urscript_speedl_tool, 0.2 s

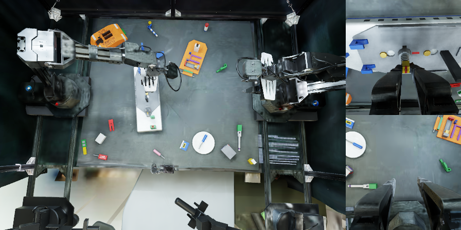R 255 717 237, -47 88 1, 2 1 100, 33. L -120 883 309, -19 98 -2, 9 0 -100, 11. Camera 963, 0 98 18, 100 0 0

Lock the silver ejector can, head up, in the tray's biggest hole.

speedl(in_tool([0.000, 0.000, 0.000, 0.00, 0.00, 0.00]), a=5) # right
rq_move(121) # right
speedl(in_tool([0.004, 0.003, 0.022, 0.00, 0.00, 0.00]), a=5) # left
rq_move(255) # left
